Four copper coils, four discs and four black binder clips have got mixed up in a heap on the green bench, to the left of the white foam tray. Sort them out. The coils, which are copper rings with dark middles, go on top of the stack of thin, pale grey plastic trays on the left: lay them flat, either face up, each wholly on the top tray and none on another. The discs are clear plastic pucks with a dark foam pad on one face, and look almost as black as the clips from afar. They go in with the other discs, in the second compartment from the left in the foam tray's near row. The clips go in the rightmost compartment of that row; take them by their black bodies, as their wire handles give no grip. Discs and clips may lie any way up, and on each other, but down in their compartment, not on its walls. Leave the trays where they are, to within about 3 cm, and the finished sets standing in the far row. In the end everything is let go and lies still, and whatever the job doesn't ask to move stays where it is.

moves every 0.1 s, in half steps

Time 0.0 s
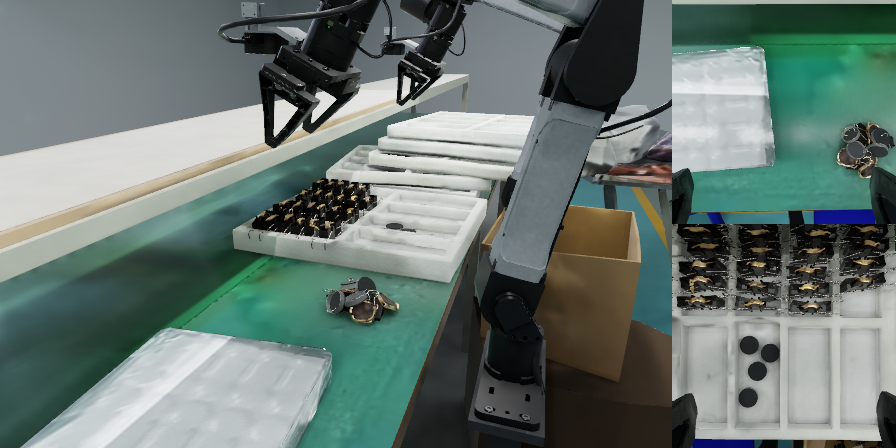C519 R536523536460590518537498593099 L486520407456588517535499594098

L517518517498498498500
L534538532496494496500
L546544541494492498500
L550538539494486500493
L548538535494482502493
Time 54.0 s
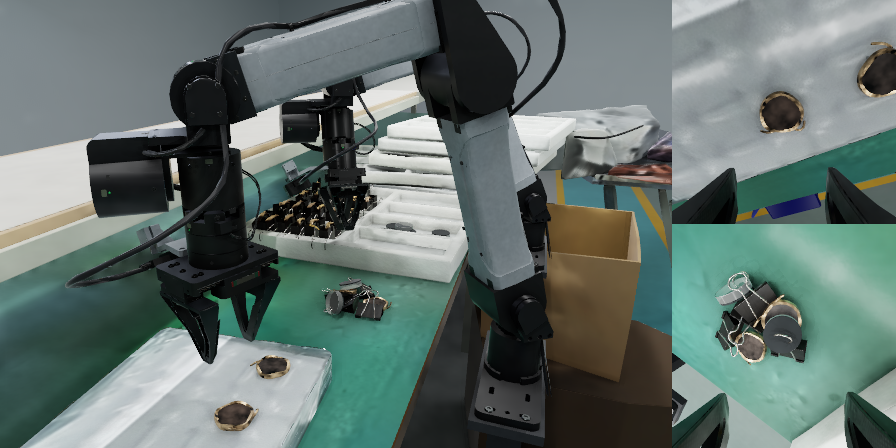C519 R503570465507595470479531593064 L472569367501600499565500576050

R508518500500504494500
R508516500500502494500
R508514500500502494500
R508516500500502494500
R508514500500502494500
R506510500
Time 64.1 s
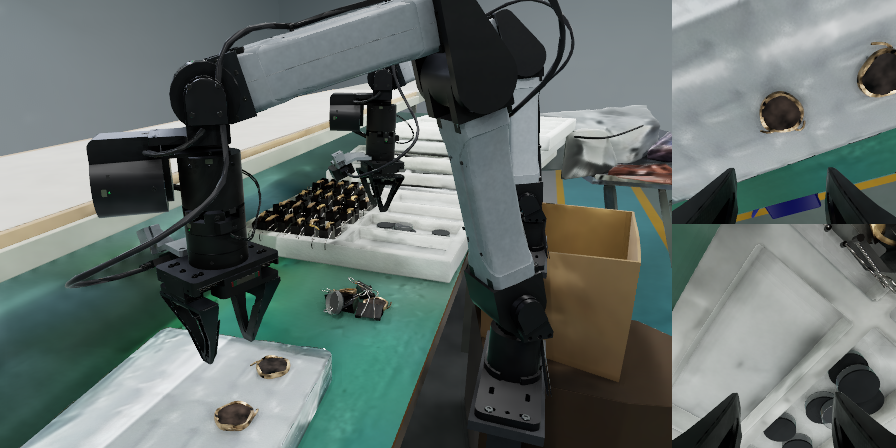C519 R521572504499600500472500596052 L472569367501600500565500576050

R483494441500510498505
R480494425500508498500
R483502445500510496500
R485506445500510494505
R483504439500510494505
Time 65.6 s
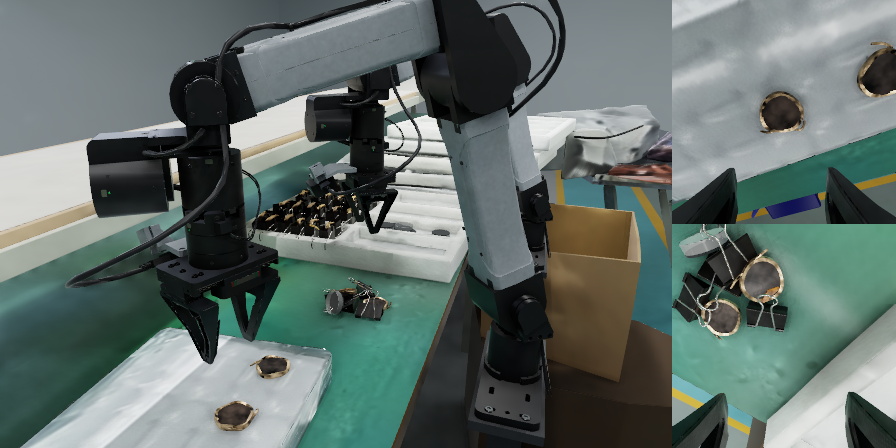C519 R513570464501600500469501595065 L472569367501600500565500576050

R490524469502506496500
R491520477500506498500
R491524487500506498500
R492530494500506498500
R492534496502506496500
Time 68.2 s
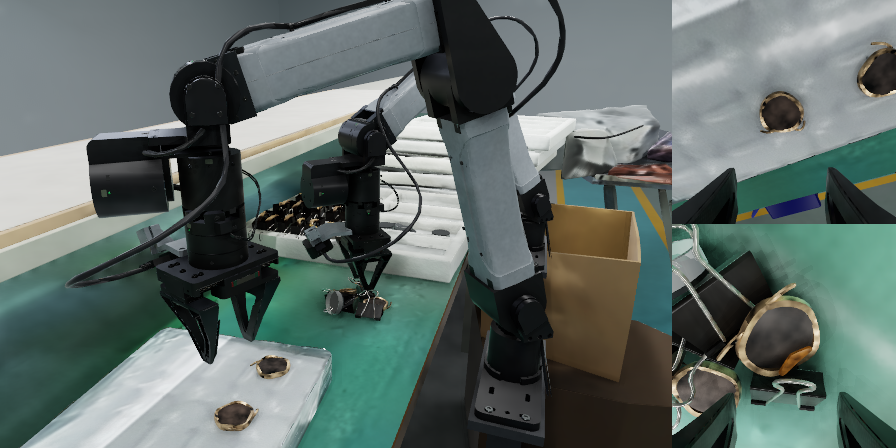C519 R511594459502600501471500596056 L472569367501600500565500576050

R500522506
R500518506
R500516506
R500514506
R498514504
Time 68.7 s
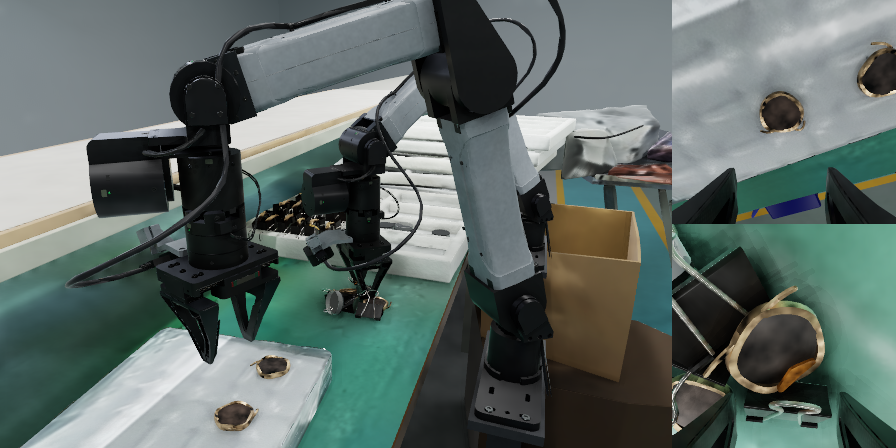C519 R511597459502600501471500596056 L472569367501600500565500576050

R500516504
R500518506
R502518506
R504518506502502498500
R504518506
R502518506
R502518506502502498495
R502518506502502498495
R502518508504502498492
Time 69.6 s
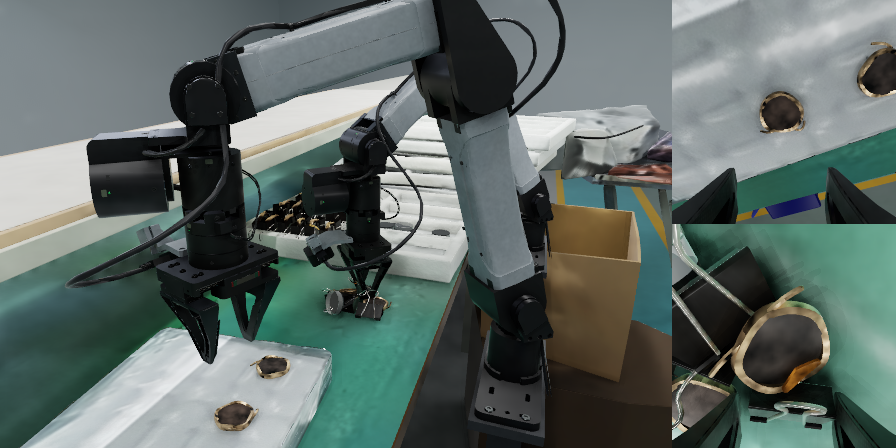C519 R511597458502600499471501596050 L472569367501600500565500576050

R501518510506502498492
R501518512506502498492
R499518516508502498492
R499518516508502498492
R499518516508500498495
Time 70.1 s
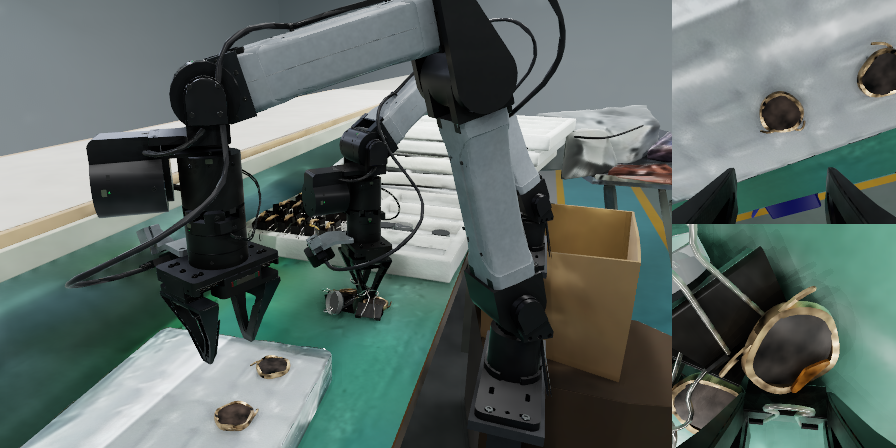C519 R512597457502600498471502596042 L472569367501600500565500576050

R499518516508500498495
R489492509506502504506
R480464505504500508500
R482428507504502508500
R482392505501502510500
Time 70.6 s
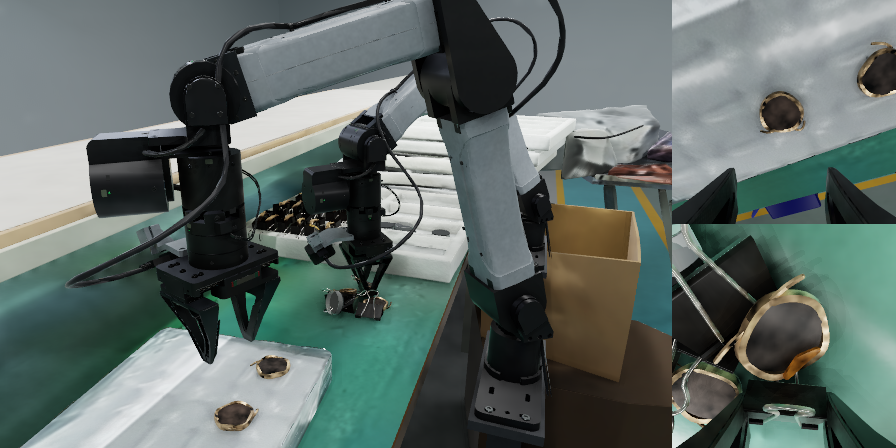C519 R512595459504600502471500596042 L472569367501600500565500576050

R484378501500500508500
R488372501498500508500
R484398497495500512500
R480428495493500514500
R484448497495500514500
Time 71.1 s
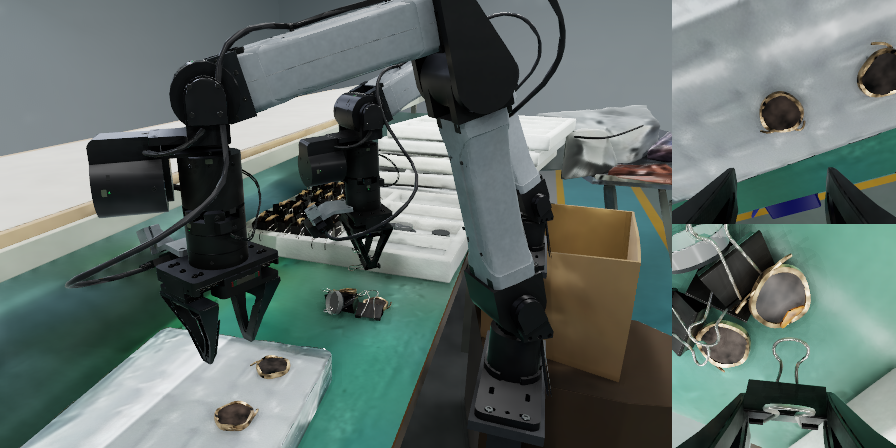C519 R513583459507600504471498596042 L472569367501600500565500576050

R486452497495500512500
R486454497495500512500
R486454497495500512500
R488460497495500512500
R492470500496500508500
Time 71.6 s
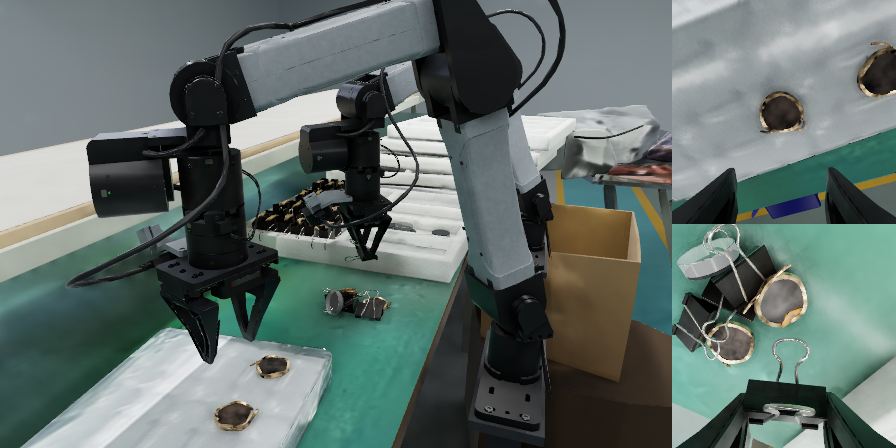C519 R511578459503600502471499596042 L472569367501600500565500576050

R496486500
hold
hold
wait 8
R510504529500504500500 L507500520500506500500
R519506557500508500500 L514500541500512500500
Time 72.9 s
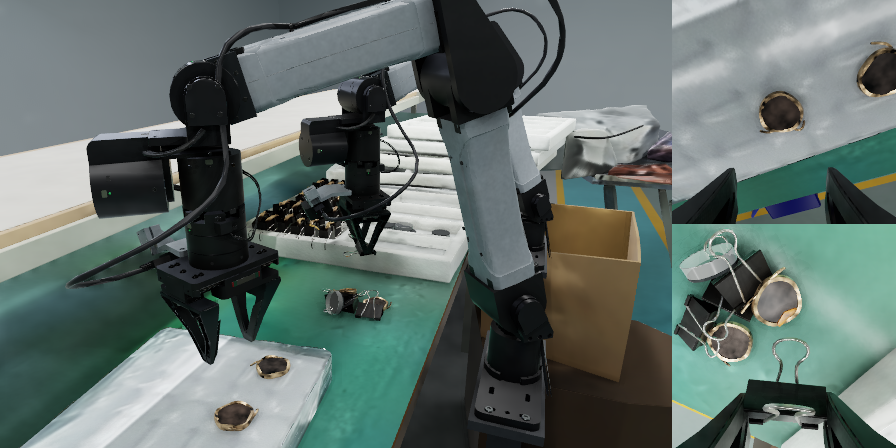C519 R511577461502600502473499596042 L473569368502600500566499575050

R532506580500512498500 L523498555500516500500
R526502564500510500500 L517488553500516504500
R527502560500508500500 L513482551500516508500
R530506566500508500500 L515484553500516508500
R536508578498510500500 L521488563500518506500
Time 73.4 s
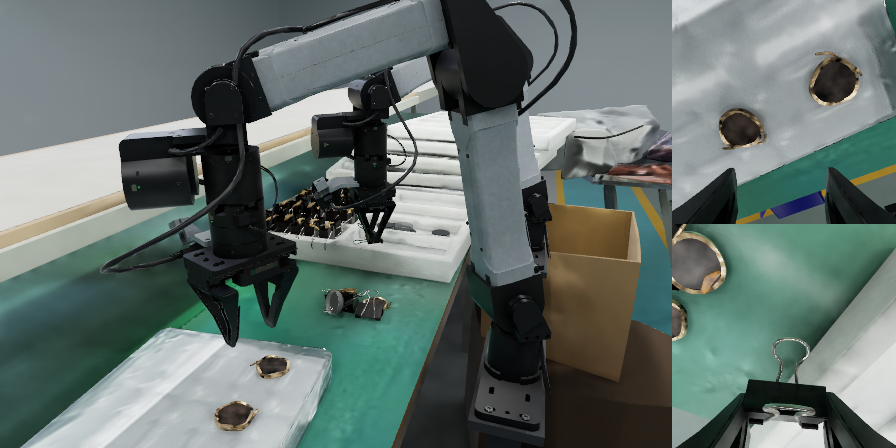C519 R515578475503600502481499598042 L476570377503600500572498569050

R529506560498508500500 L515488553500514504500
R529508558498506500500 L515488551500514504506
R533512562498508498500 L519490553500514504506
R540514576498510498500 L523490561500516504500
R531510558498506500500 L517488551500512506500
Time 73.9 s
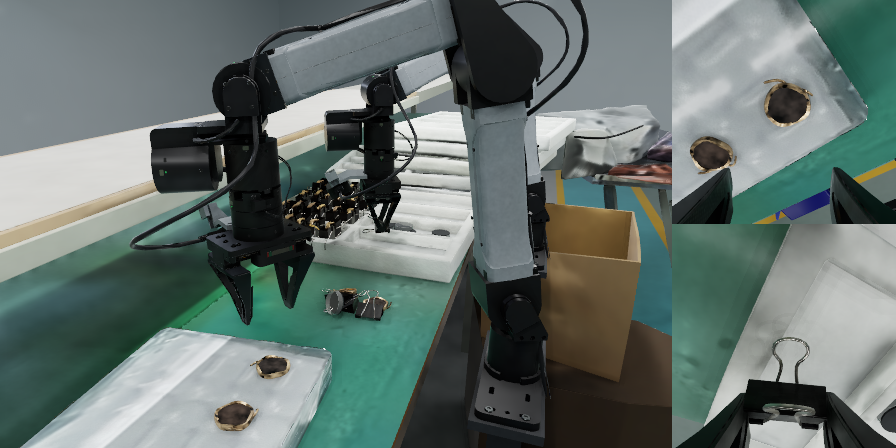C519 R521578492503600501493499600042 L480569389503600499581498559055

R531510556498506500500 L517488551500512506500
R533510560498506500500 L519490555500514504500
R540512572498510498500 L523490563500516504500
R531510552 L519490547500512504500
R529510550496504500500 L521490547500510504505
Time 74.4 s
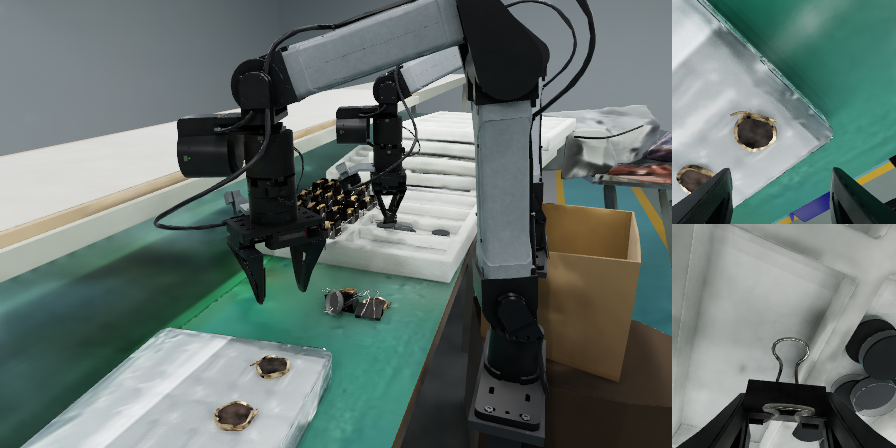C519 R526579506503600501501499600042 L482568399503600499587498550056

R529510558496504500500 L523490551502512504505
R534510570496508500500 L527492562502516504500
R526508545 L522492545502512504500
R522508545498502502500 L522492545502510504500
R517506555498504504500 L521492551502512504500
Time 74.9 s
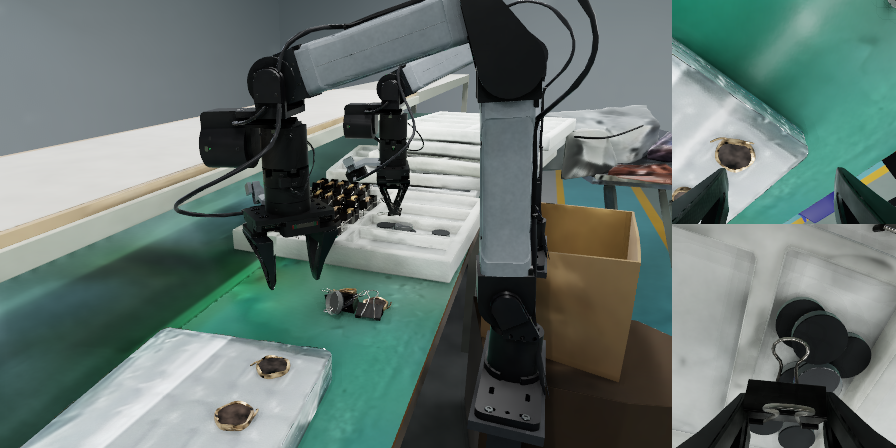C519 R530579520503600500509500600042 L486568409502600499591498541060

R518506571498508504500 L525492561502516504500
R513506551 L521492547502512504500
R513506551496502502500 L521492547502510504500
R515508559496504502500 L523490551502512502500
R518508575496508502500 L527490562502514502500
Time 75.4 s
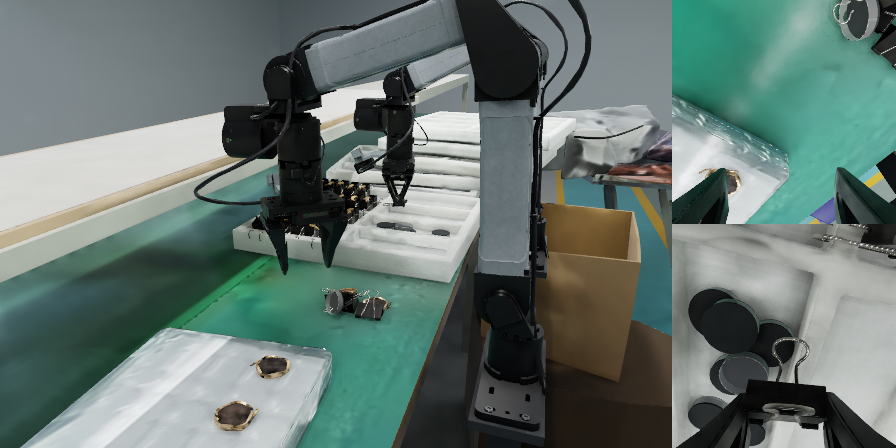C519 R534578535501600500518500598042 L489568419502600498595499530060

R513512553 L519490547502510504500
R513512551496502502500 L517490549502510504506
R515512557496504502500 L517488553502512504506
R518512573496508502500 L519488563502516504500
R511514553 L511488549502510504500
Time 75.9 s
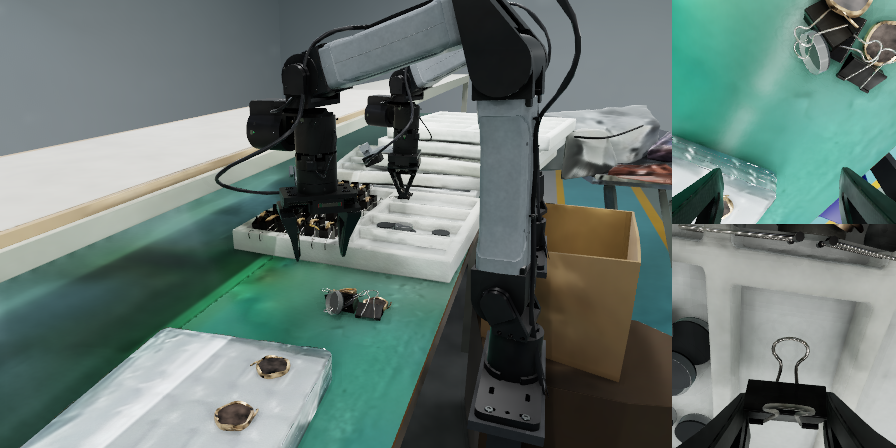C519 R539578549500600500526500597042 L493567430501600499598499520065

R511514553496502502500 L509490551502510502500
R513514559494504502500 L513492555502512502500
R518514573494508502500 L516492565502516502500
R513516551494504500500 L513492551502512502500
R513526547494504502500 L511492549502510502505
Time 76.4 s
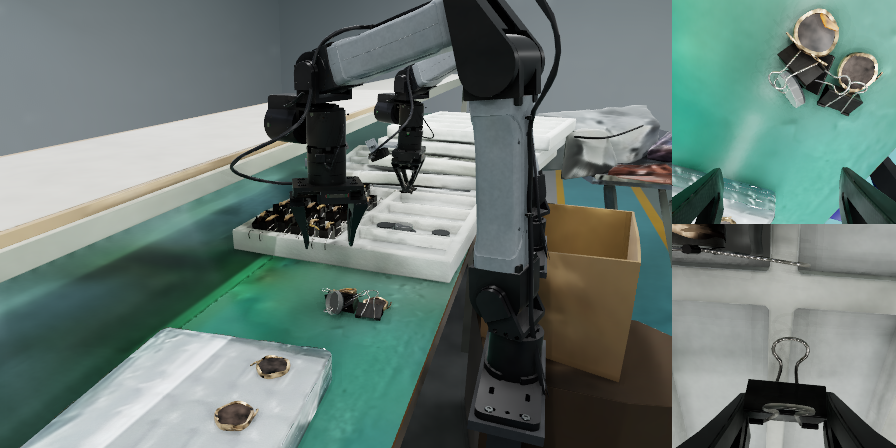C519 R543579563499600500532500595042 L496567439500600499599500511066

R515534553494506502500 L513492551500512500505
R521542563492510500500 L515492559502514500500
R518564539492506500500 L513494553502512502500
R513582511490502499500 L512496545502510502500
R513576485488498497500 L508494535502506502500
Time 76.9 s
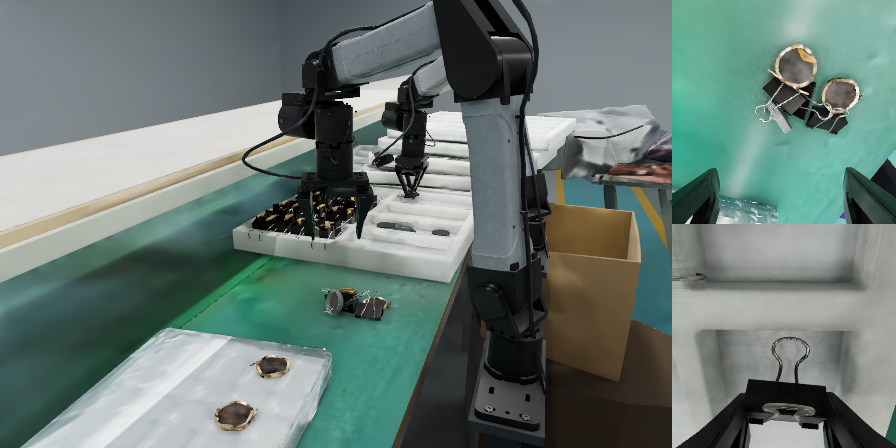C519 R546587574499600500537500593042 L499567448500600499600500502069

R514572473484498495500 L506496534502506502500
R507564476488498497500 L508498535502506502500
R505550480490498497500 L508502535502508502500
R507542476488500497500 L508504535502508502500
R495516486496498500514 L504508528502506502500
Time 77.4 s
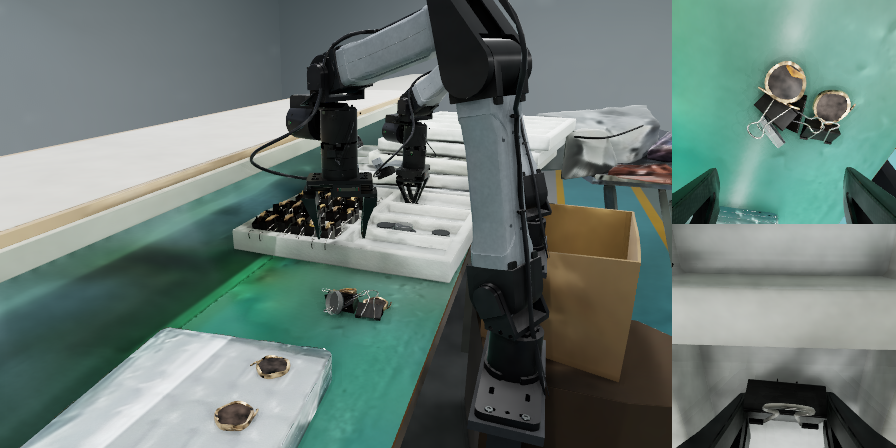C519 R547592573500600498537502593045 L501568452501600498600499497069

R484498495502494502509 L501510526502506502500
R484470495 L499510520
R488446495 L501510514
R486440497 L501506512
R486440501504496504500 L503512510
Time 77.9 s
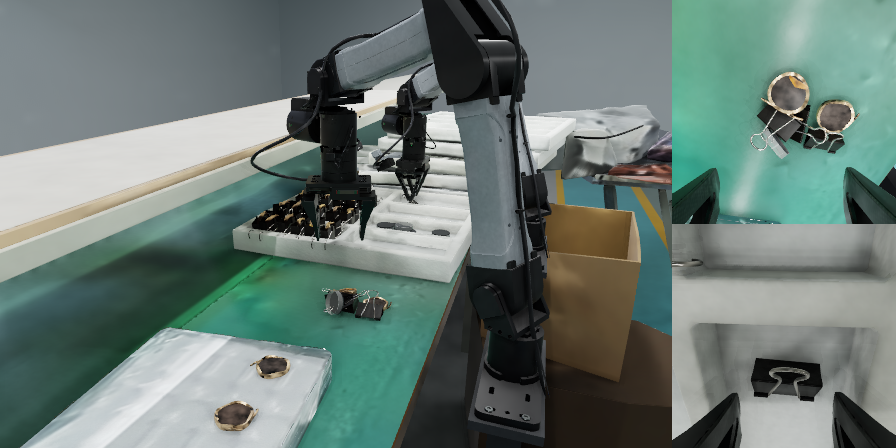C519 R547586573501600497537502593051 L500570454500600499600500496069

R486446499504496504500 L506516508
R488454497 L508520506
R488460495 L510524503
R488464497 L510522503
R488468495 L510520501
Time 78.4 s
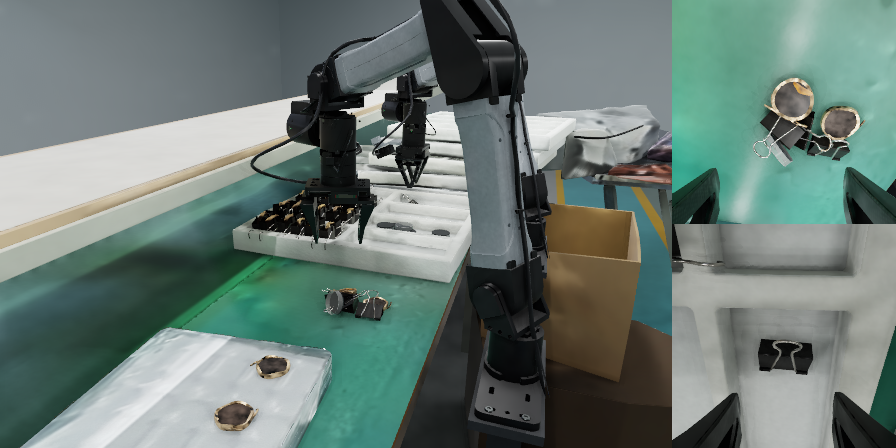C519 R547578574500600498536502593051 L500571454499600500600501496069

R488472495 L510518501
R490472495 L510518503
R488472495 L510518503
R488474495 L510518503
R488480495 L510516503
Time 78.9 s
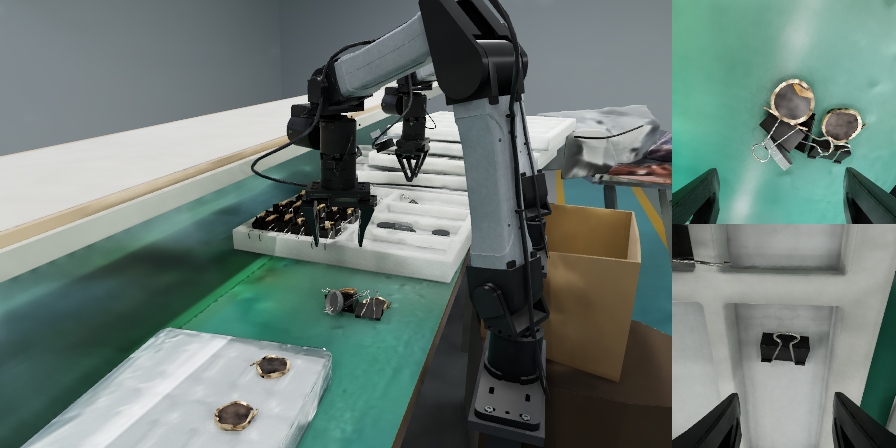C519 R546575574500600498536502593051 L500573454499600500600501496069

R490486493 L510514503
R490488493 L510512503
R490490493 L510512503
R490490493 L510512503
R490490493 L508508500
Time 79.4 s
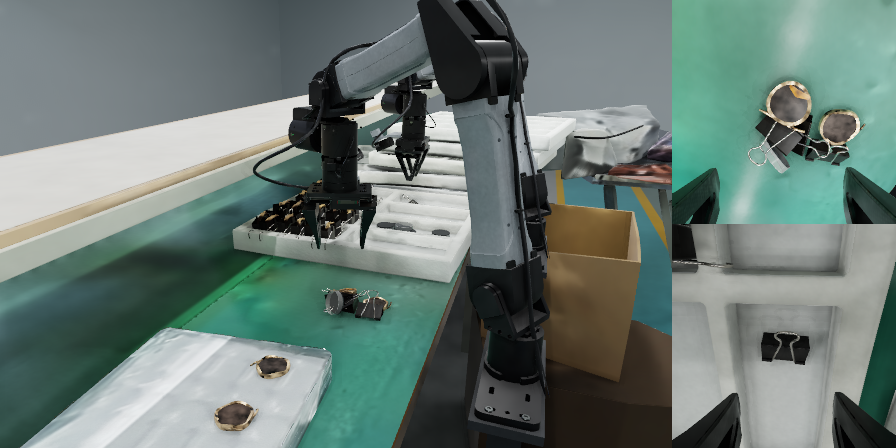C519 R546574574500600498536501593051 L501574455500600499600500495069

R492492494 L504504500
R494496496
R496500496
hold
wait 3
L502530506502500500495
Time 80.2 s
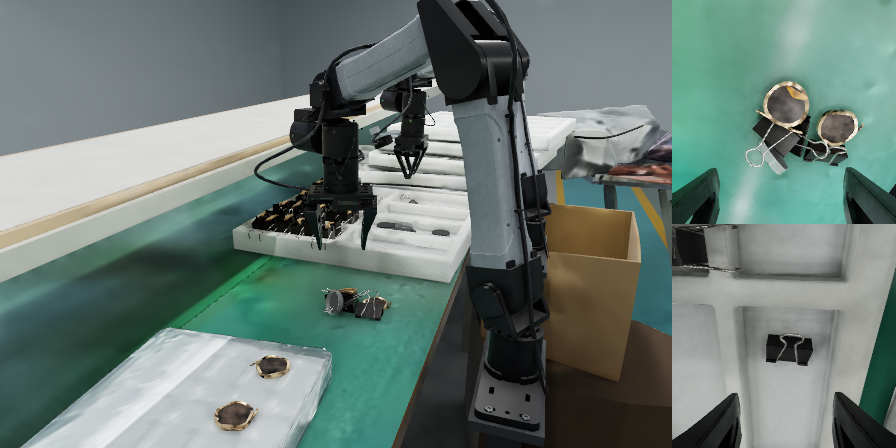C519 R545573573499600499535501594051 L501575455500600499600500495068

L505558512502500500495
L513576511498502498494
L512576505
L508570500
L502554496
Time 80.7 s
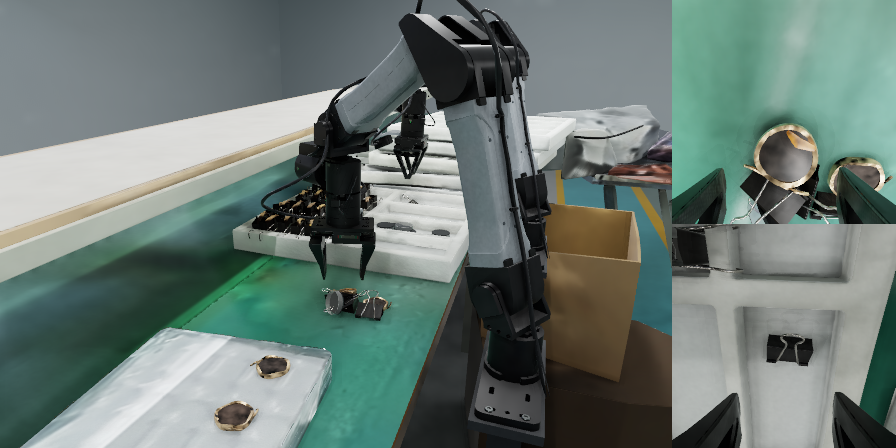C519 R545573573499600499535501594051 L502590457499600500600501494062

L502544494
L502532496
L502526498
L500518498
L500512498
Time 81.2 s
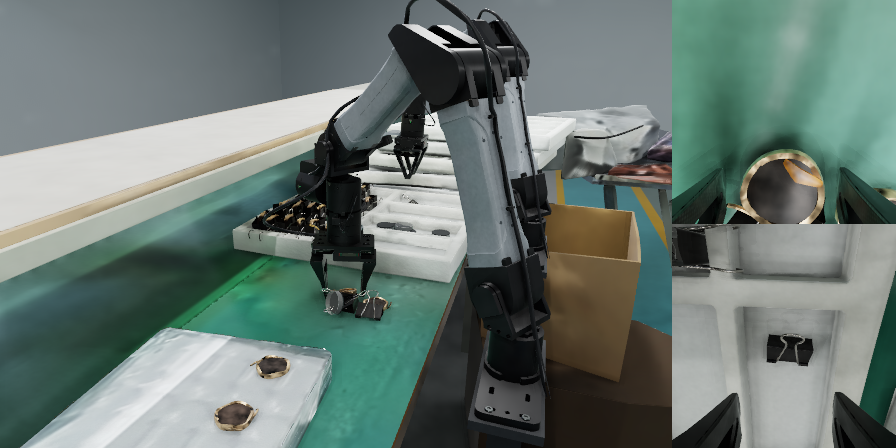C519 R545573573499600499535501594051 L502597457500600499600500494062

L500506496
L498502494500498500500
L496500494
L496500496
L496498498500498500495
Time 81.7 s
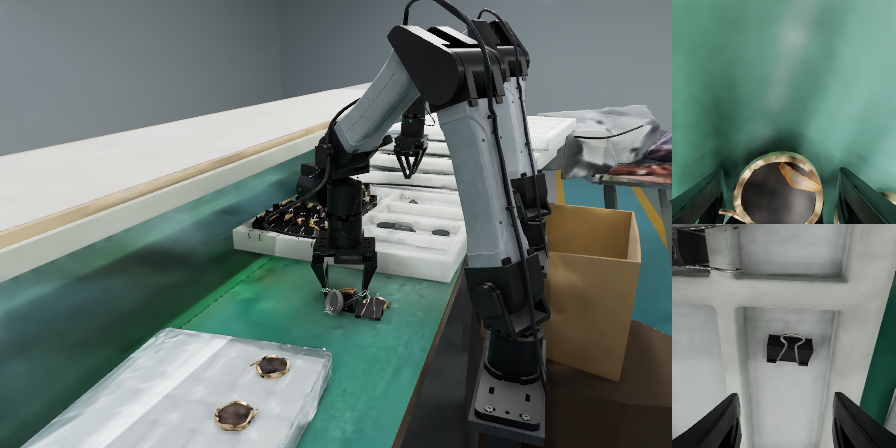C519 R545573573499600499535501594051 L503598456500600499600500494061

L496498498500498500495
L494496498500498500492
L494498498500498500492
L496498498500498500492
L498498500500498500492
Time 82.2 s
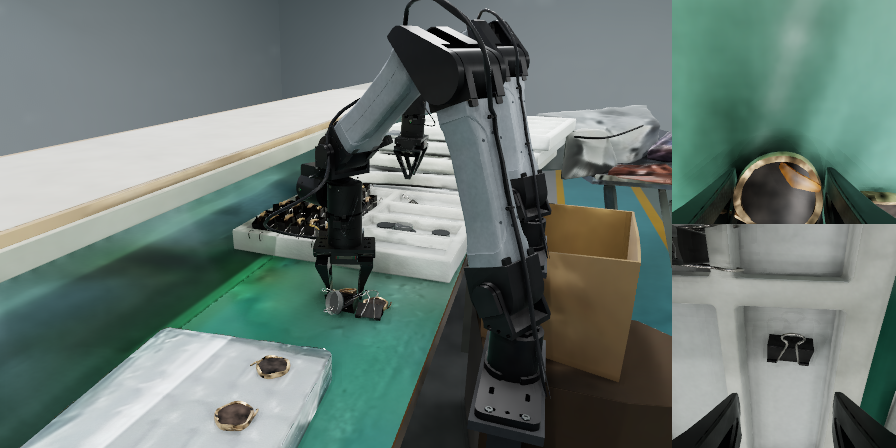C519 R545573573499600499535501594051 L503598456500600499600500494047

L498498500500500500492
L498498502500500500492
L496498502500500500492
L496498502502500500495
L496498502502500500495
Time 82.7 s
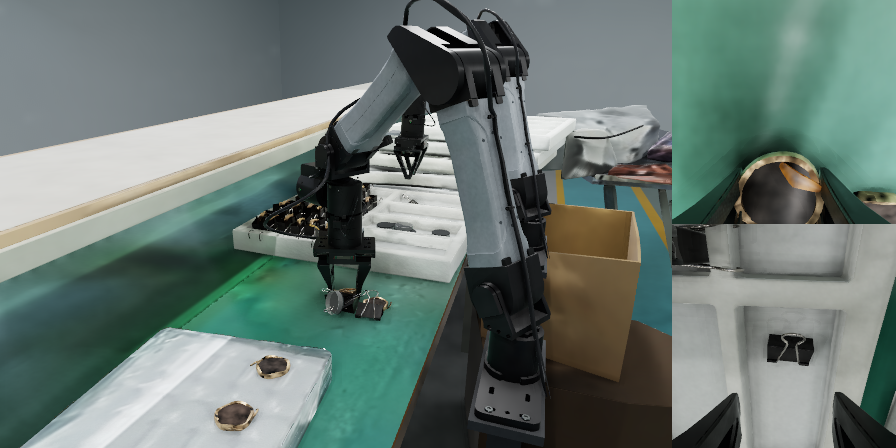C519 R545573573499600499535501594051 L503598456500600499600500494042

L489472511506500504506
L483448519510500507500
L483414519510500509500
L485388517510500509500
L492380508508500506500
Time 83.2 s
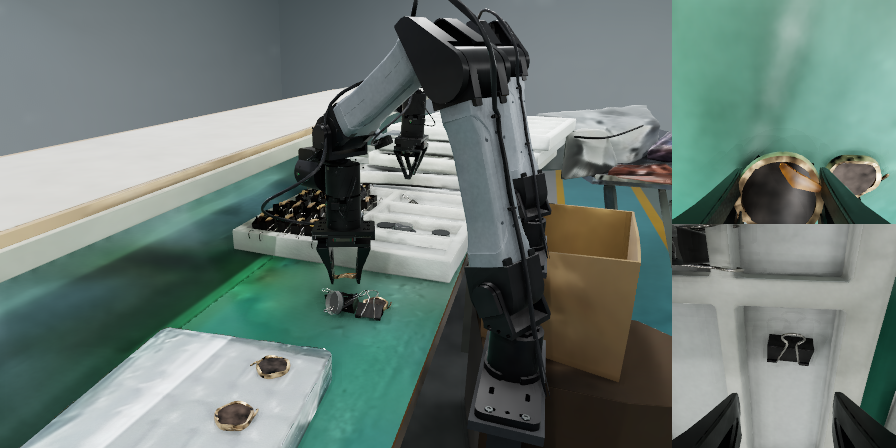C519 R545573573499600499535501594051 L503588456502600497600498494042

L496386504506500504500
L498424502506500504500
L494454508508500506500
L494470506508500506500
L494472506508500506500
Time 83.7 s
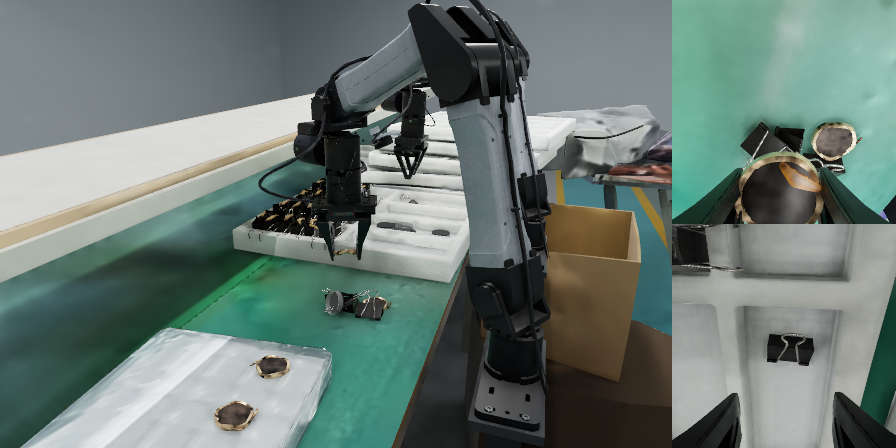C519 R545573573499600499535501594051 L503579456502600496600498494042

L494474506508500506500
L494472506508500506500
L494476506506500504500
L496484504
L498494502
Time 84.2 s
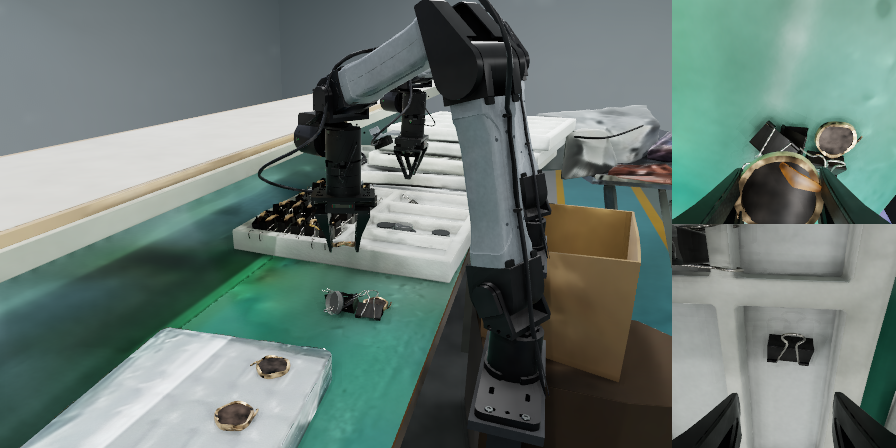C519 R545573573499600499535501594051 L502576457500600499600500494042

hold
hold
R491498475498494500500 L488502471502496500500
R481496453498488500500 L477504445504492500500
R472492436498482500500 L472510420502492500500
R477488449498486502500 L486518433500496498500
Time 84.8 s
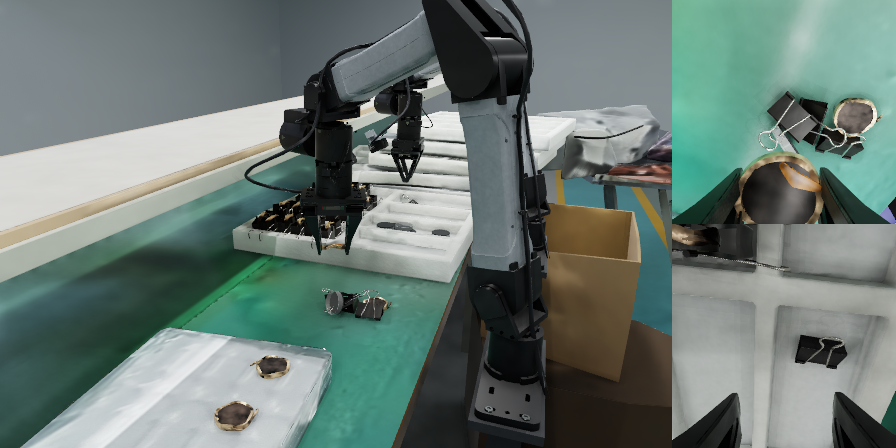C519 R542573565500600497527503596051 L497574448498600501600502502042

R479490449498488502500 L490524435500500494500
R477494443496488500500 L488524429500500494500
R472492432496484500500 L484524419502498494500
R477492449498490502500 L491520439
R479492449498490502506 L493520440502502494500
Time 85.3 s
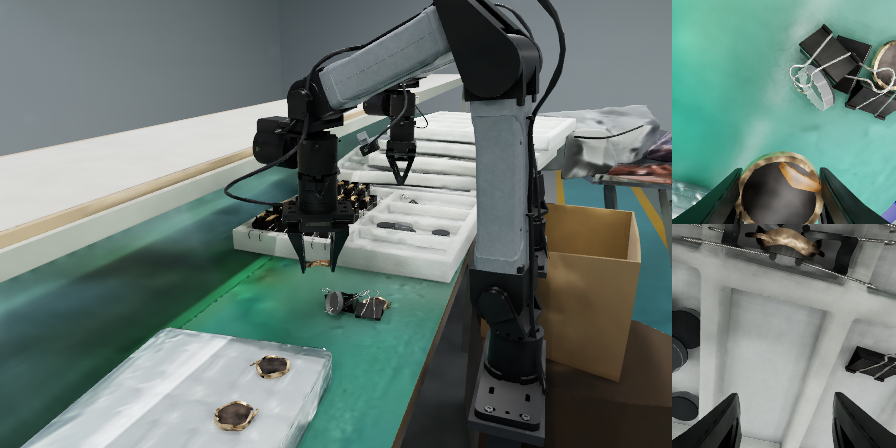C519 R537572553501600495515505599052 L492576434498600502600502508042

R477492441496488502506 L490522435504502494500
R472492428496484502500 L486522423506498494500
R479494449496490502500 L495520446504502494500
R481494451496492502500 L489518451504504496500
R479494445496490500500 L479516451506504496500
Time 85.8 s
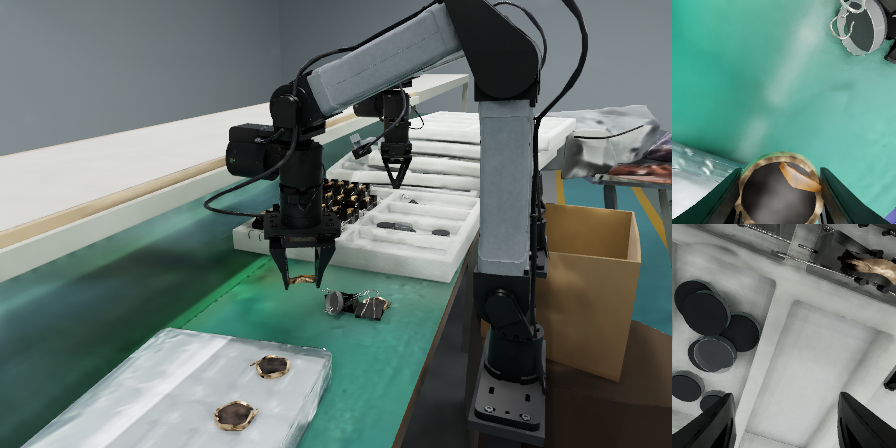C519 R532571541502600493503507600057 L486576420497600505599502514042

R472492430494486500500 L470516436508500496500
R477492447496492502500 L476516455506502496500
R477492449496492502505 L478516455506504496500
R475492443496490502505 L477518447508502494500
R470492428494486502500 L472518430508500492500
